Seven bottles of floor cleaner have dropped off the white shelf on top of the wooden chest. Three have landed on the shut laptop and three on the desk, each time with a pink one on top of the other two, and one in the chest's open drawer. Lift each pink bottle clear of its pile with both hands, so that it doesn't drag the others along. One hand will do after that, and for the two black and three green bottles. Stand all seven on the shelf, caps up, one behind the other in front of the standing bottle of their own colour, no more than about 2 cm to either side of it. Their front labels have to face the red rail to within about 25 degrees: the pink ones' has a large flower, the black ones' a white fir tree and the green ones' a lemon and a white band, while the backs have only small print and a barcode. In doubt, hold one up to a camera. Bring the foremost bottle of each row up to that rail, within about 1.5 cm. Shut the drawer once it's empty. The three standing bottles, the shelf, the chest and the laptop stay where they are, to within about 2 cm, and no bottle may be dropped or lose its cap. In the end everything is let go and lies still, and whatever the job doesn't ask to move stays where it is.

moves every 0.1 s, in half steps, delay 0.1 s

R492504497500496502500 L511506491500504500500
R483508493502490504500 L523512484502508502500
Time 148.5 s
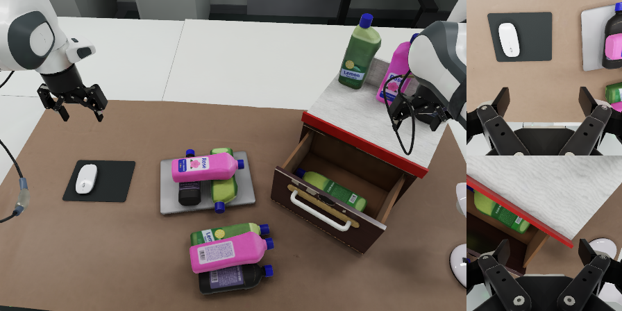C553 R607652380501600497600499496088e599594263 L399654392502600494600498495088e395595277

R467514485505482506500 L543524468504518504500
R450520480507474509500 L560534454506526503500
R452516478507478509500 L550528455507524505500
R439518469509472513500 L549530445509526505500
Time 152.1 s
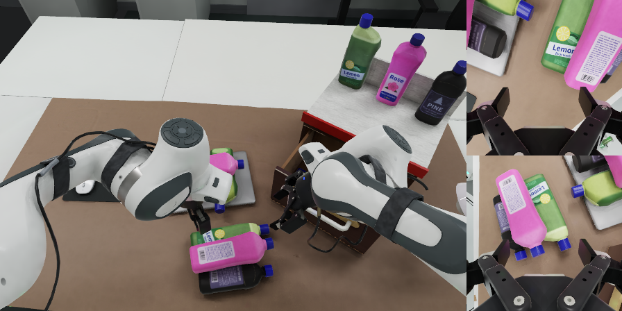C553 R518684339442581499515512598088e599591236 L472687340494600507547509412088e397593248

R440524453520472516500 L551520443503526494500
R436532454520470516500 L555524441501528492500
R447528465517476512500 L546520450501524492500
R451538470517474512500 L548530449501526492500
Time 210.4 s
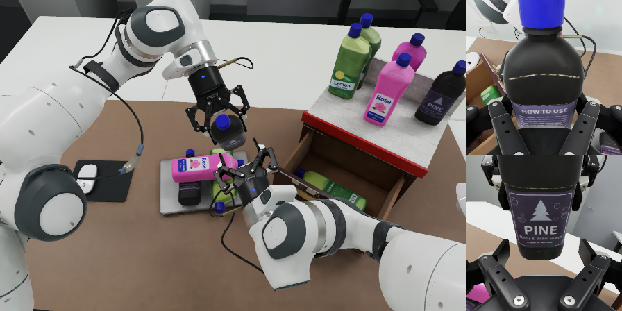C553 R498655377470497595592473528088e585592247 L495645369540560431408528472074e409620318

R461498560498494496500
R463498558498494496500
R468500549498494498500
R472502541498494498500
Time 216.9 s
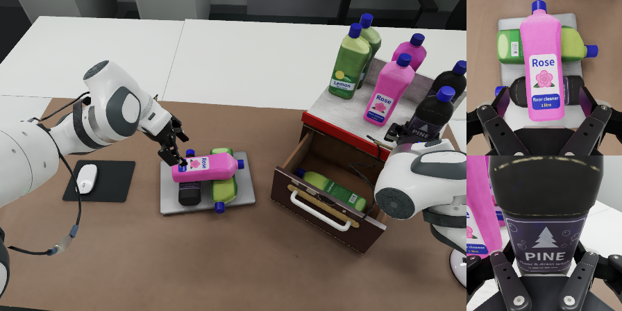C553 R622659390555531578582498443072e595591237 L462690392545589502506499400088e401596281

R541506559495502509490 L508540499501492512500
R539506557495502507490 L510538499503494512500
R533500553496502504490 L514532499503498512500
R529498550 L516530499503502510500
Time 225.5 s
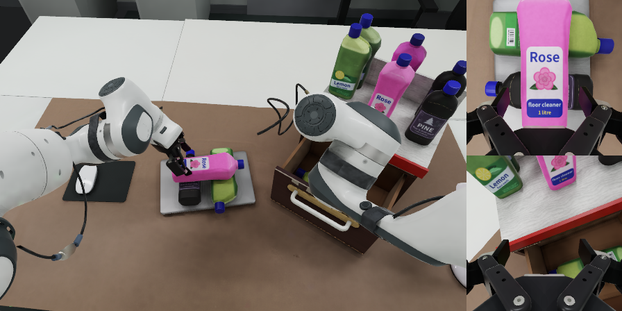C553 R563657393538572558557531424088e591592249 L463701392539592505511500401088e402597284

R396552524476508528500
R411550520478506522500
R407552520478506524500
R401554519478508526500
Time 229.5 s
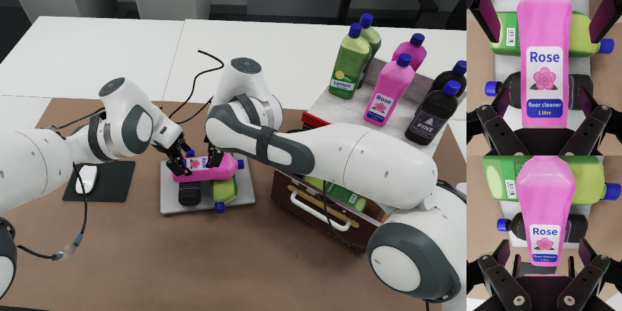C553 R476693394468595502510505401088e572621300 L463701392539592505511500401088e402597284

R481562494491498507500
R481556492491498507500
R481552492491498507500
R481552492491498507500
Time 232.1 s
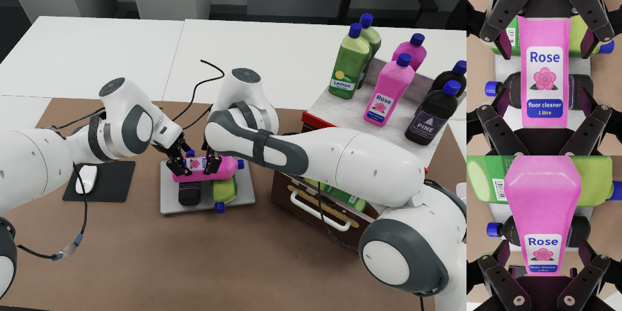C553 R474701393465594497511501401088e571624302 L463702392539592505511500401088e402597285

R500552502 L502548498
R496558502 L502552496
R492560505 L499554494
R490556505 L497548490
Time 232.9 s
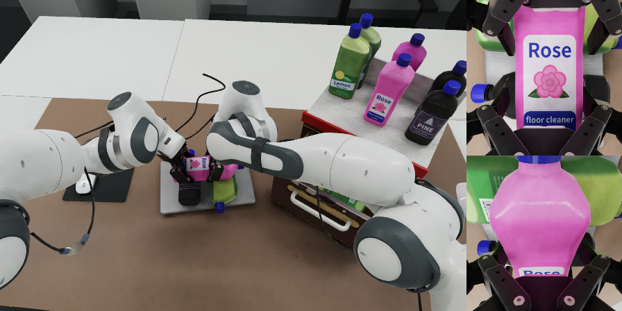C553 R475712393466594495511499401088e571627304 L463714393539592504511500401088e402600291

R490512505504500502463 L497500490502500500464
R492508505504500504464 L497496490502500500464
R492508497502498502477 L495492492502498502479
R489502495502498502478 L495484494502498502482
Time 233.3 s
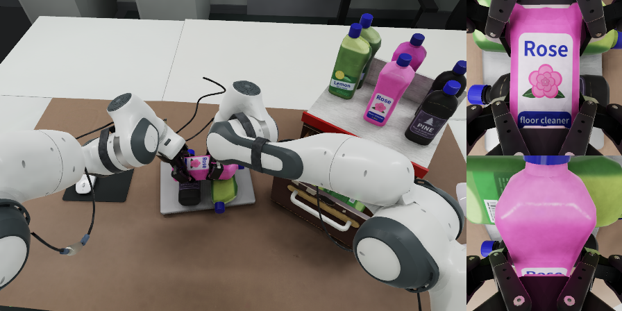C553 R475712394466594497510500401073e571627304 L463714393540592504510499401069e402600290

R489496495502498502478 L495476494502498502482
R489484495 L493468493502498502483
R491474495 L493458493
R491458493 L493442491
R491444493 L491428491
R491426493 L493408489
R491414491 L493396489
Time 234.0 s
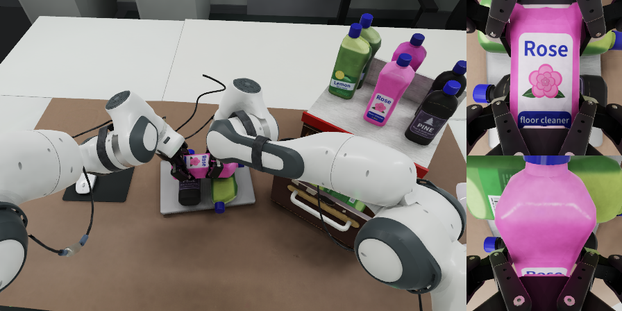C553 R475708394466594498511501401073e571625303 L463710393540592505510501401069e402599288

R489412493 L493394491
R489416493 L493398491
R487430493 L493414493
R488442495 L491426493
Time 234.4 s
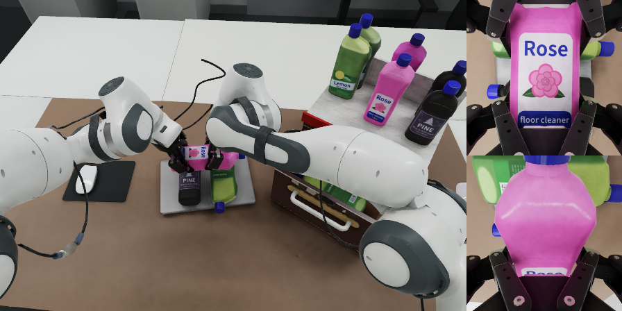C553 R475696394466594498511501401073e571623301 L464698393541591505510501401069e401597284

R488462495 L491446493
R486478495 L491460493
R485486493 L489470493
R485490493 L489474493
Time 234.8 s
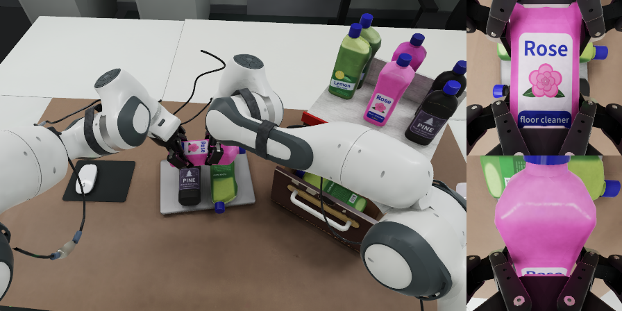C553 R475692394466594498511501401073e571622301 L464694393541591505510501401069e401596282

R488490495 L491476493
R489492495 L493478495
R492496497 L498484496
R494500499 L500490498
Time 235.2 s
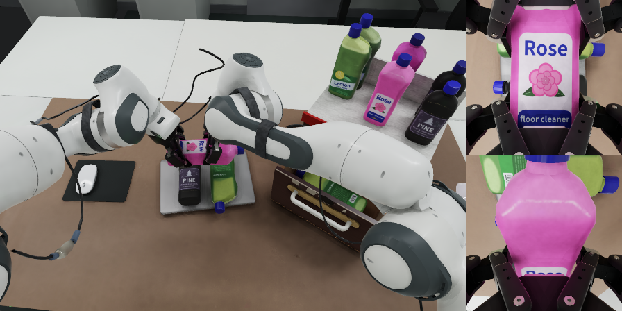C553 R474691393465594497512501401073e571622301 L462692392539592504511500401069e401596280

R498504500 L504496500
R500506500 L506498501
R500506502 L506500501
R500506502 L506500501
R500506502 L506500501
R500506502 L506500501
R500506502 L506500501
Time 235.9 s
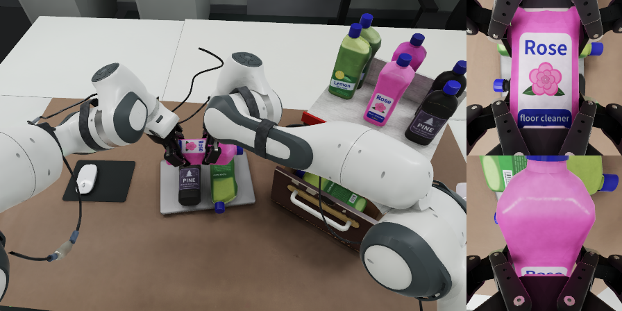C553 R474690393465594497512501401073e571622301 L462691392539592504511500401069e401596280

R500506502 L506500501
R500504502 L506500501
L506500501
L506500501
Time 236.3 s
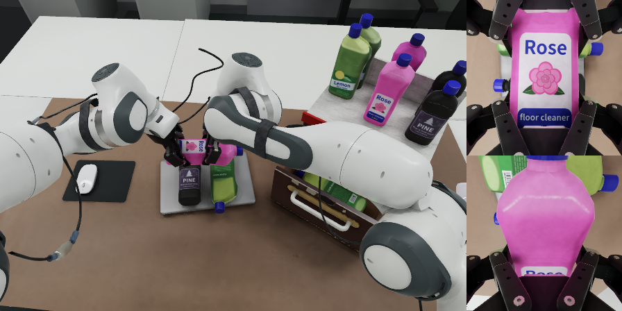C553 R474691393465594497512501401073e571622301 L462691392539592504511500401069e401596280

L506500501
L506500501
L506500501
L504500502
L504500502
L504500502
hold
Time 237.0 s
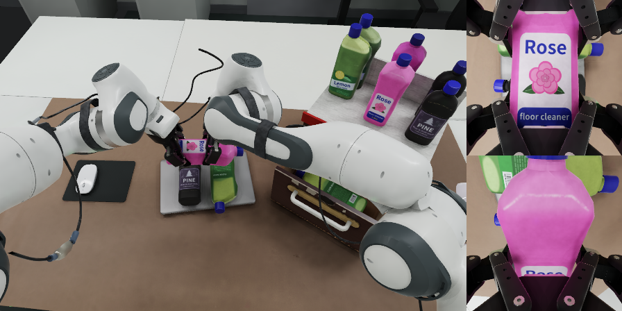C553 R474691393466594497512501401073e571623301 L462691392539592505511500401069e401596280

hold
L502500500500500498520
L502498500500500498520
L502500500500500498520
R498496500 L496508498500502500512
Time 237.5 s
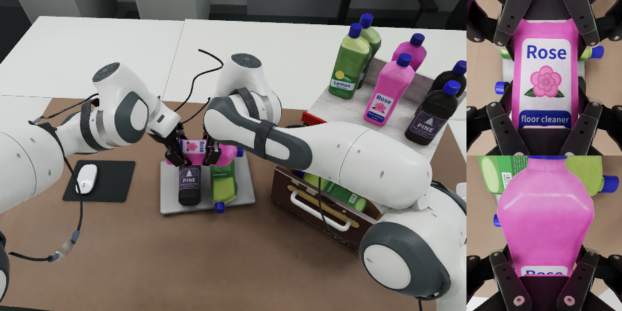C553 R473694392466594496511499401073e571623301 L466689393540591506511502401088e401596280

R503482508 L475514494
R505468512506502501490 L463510493
R505464512506502501490 L459496492
R507472507 L455484488
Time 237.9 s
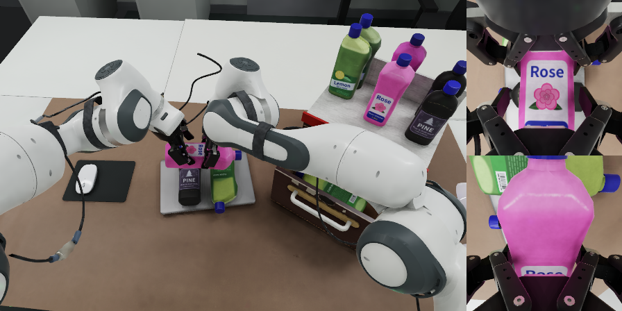C553 R473693393465594496511500401073e570624302 L466687393541591507510503401088e402596279

R514484497 L449462487494500503500
R521494490 L444444483492500503500
R529500485501498494490 L445430487488488505500
R536502481503496492490 L445424493485478509500
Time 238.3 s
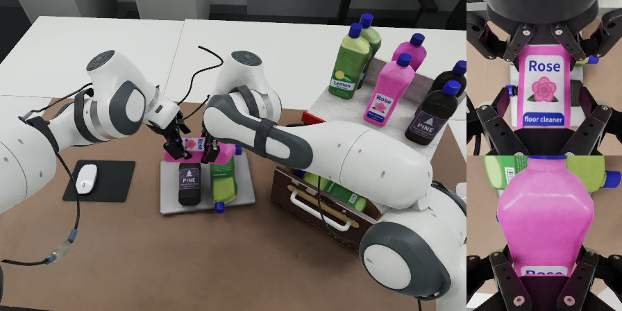C553 R473689394465594498511502401073e571622300 L464677393541591508512504401088e401595275

R534504481503496492490 L449446495483478510500
R550496477509492485490 L456460504483474514500
R566490476514488479490 L461470514481470516500
R587480480520486472490 L470484519482466518500
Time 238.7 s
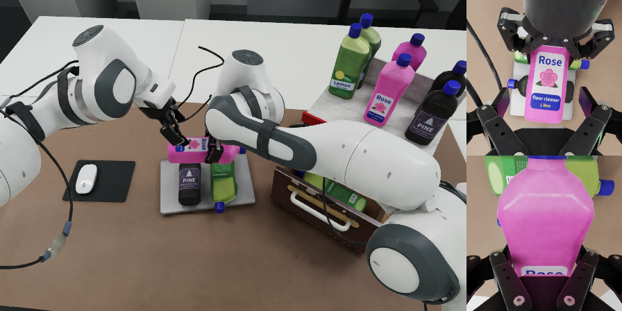C553 R478688393470595501512505401073e573618297 L464664393539592509526499403088e401594273

R599470481523484468490 L480492520484466518500
R589474484520484472490 L482508520485474515500
R593474482519484470490 L486522521487476515500
R597474481519484468490 L486530523487474515500
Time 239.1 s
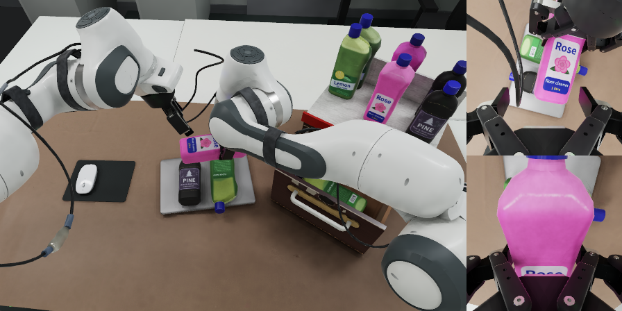C553 R489682393482598511519515403073e575612291 L466658394534593512541497409088e402595274

R591480482515484470490 L484534522487476515500
R595476481515484468490 L488538521489474515500
R601472481517484466490 L490542523489474517500
R597472481515484468490 L488542523491474517500
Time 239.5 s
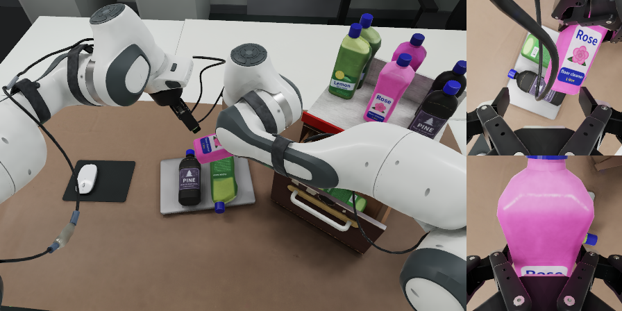C553 R500676393495598521527521406073e578606284 L469659395529595513553495415088e402595276

R599470479517484468490 L490546523493474515500
R602466479517484466490 L492550525495472514500
R599468479515484468490 L488550525495474514500
R601466479515484467490 L490554523495472514500
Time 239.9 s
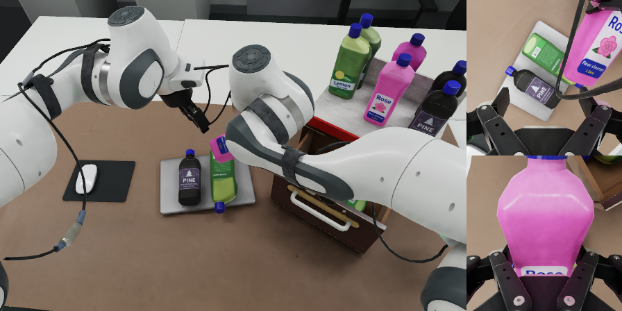C553 R512670392508595530536526410073e580601277 L473661396524596515564496423088e403596278

R602466479517484466490 L492558523497472514500
R597468481515484467490 L490558523497472514500
R599466479515484467490 L490564521497472516500
R601464479517484466490 L490568519497472516500
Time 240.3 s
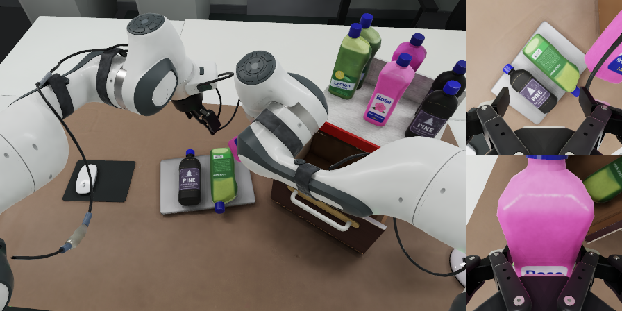C553 R524664391520590539545528415073e583597269 L477664396519597518575498433088e405596280

R599464479517484468490 L490568519499474514500
R601464479517484468490 L490570519499472514500
R605462480517484466490 L488576517499472516500
R599464481515484468490 L483576516499472516500
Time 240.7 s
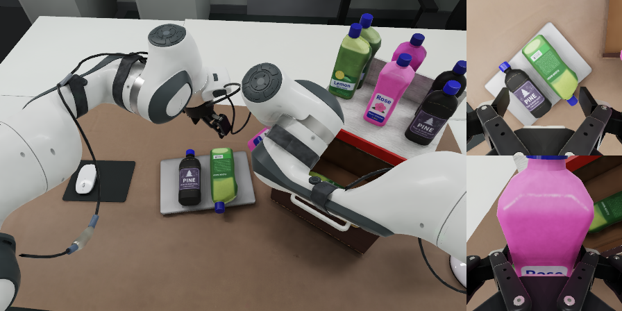C553 R536657390531582549553528420073e586594261 L481669397513597521583500445088e406597283

R601462483515484467490 L485580513501472516500
R603462485517484466490 L485584511501472516500
R595464485515484467490 L481580512501474516500
R599464485515484467490 L481586510503472516500
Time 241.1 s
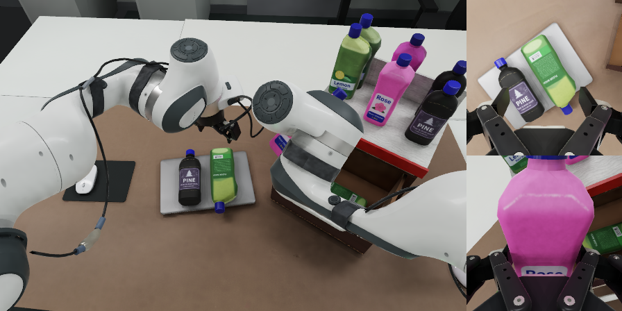C553 R549651389540571558561526425073e589592252 L485676396507597523590503457088e408599286

R601462487515484463490 L481588510503470516500
R591466488513486467490 L477584508503474516500
R593466490513486465490 L479588508503472516500
R598466493514486461490 L477590510505470516500
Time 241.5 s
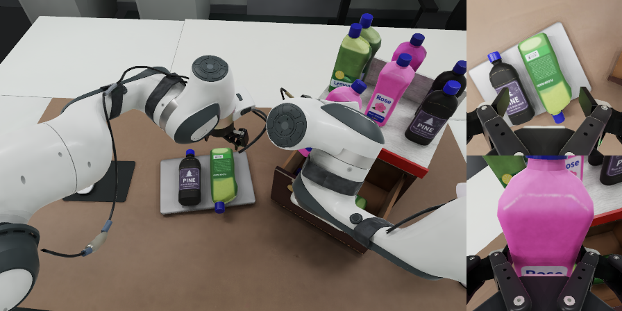C553 R560645388547559565569522431073e591591244 L489684395501597526595507470088e410600289

R586470494513486467490 L471582511505474516500
R590474500513488465490 L471588511505472516500
R595472505514488461490 L471592511506470518500
R579478503511490467490 L467580513505476516500
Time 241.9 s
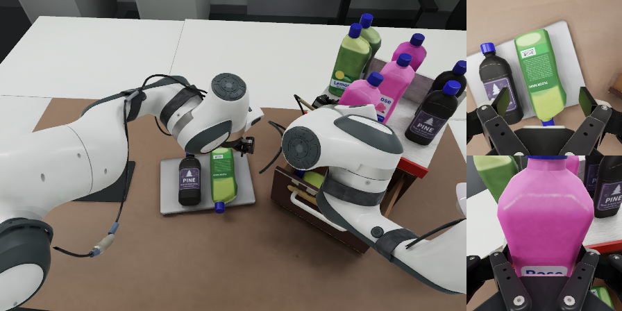C553 R572641390553545572576514436073e593591239 L491691394495596529598510485088e413602292

R580486515513490467490 L467582513506474518500
R578490523513490465490 L463580515508472517500
R568492522511492469490 L461570516506474518500
R563502526508496475490 L459572516504480518500
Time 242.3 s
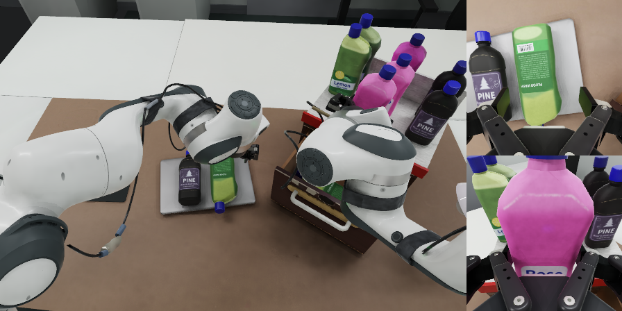C553 R582639393556530577580506440073e593591238 L494699393489594531599512499088e416604294

R551504530506496481490 L455568518503484516500
R541506534505496484490 L452564522503488516500
R535510537503496488490 L452560522501490516500
R529510530501498490490 L454550522501492516500
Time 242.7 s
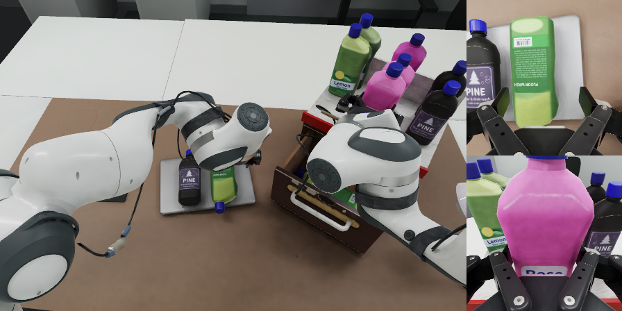C553 R588639397557523579581501441073e593591240 L494705393485594531599514505088e418606296

R525508528499498494490 L454548522501494514500
R523502528 L456546522501496514500
R521498528 L456546522501498514500
R523496530 L456546522501498514500
